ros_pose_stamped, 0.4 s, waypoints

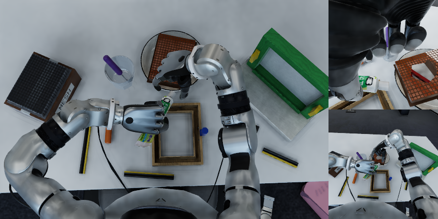R 314 -15 154, -46 -1 -89, -39 -90 22, 51, tips 2 -61 140, 1 -127 137, 13 -74 87, 27 -78 83, 40 -81 75. L 260 17 114, 40 -37 -84, -35 -91 24, 26, tips -4 75 133, -6 115 132, 5 79 82, 19 82 79, 34 82 75. Camera 61 -6 947, 25 1 -97, 4 -100 0
right_pose: {position: {x: 0.3135, y: -0.0153, z: 0.1542}, orientation: {x: 0.945, y: -0.221, z: -0.232, w: 0.061}}
right_gripper: {position: 0.0514}
right_thumb: {thumb_x: 0.0020, thumb_y: -0.0613, thumb_z: 0.1396}
right_index: {index_x: 0.0011, index_y: -0.1271, index_z: 0.1371}
right_middle: {middle_x: 0.0131, middle_y: -0.0740, middle_z: 0.0872}
right_ring: {ring_x: 0.0268, ring_y: -0.0780, ring_z: 0.0826}
right_little: {little_x: 0.0398, little_y: -0.0809, little_z: 0.0746}
left_pose: {position: {x: 0.2596, y: 0.0172, z: 0.1144}, orientation: {x: 0.948, y: -0.142, z: 0.237, w: 0.160}}
left_gripper: {position: 0.0264}
left_thumb: {thumb_x: -0.0041, thumb_y: 0.0752, thumb_z: 0.1334}
left_index: {index_x: -0.0058, index_y: 0.1152, index_z: 0.1324}
left_middle: {middle_x: 0.0050, middle_y: 0.0788, middle_z: 0.0821}
left_ring: {ring_x: 0.0194, ring_y: 0.0824, ring_z: 0.0792}
left_little: {little_x: 0.0339, little_y: 0.0825, little_z: 0.0752}

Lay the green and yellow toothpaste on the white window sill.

right_pose: {position: {x: 0.3135, y: -0.0150, z: 0.1544}, orientation: {x: 0.946, y: -0.221, z: -0.231, w: 0.061}}
right_gripper: {position: 0.0546}
right_thumb: {thumb_x: 0.0022, thumb_y: -0.0618, thumb_z: 0.1396}
right_index: {index_x: 0.0012, index_y: -0.1266, index_z: 0.1371}
left_pose: {position: {x: 0.2557, y: 0.0114, z: 0.1120}, orientation: {x: 0.946, y: -0.154, z: 0.235, w: 0.163}}
left_gripper: {position: 0.0124}
left_thumb: {thumb_x: -0.0044, thumb_y: 0.0745, thumb_z: 0.1336}
left_index: {index_x: -0.0059, index_y: 0.1153, index_z: 0.1324}
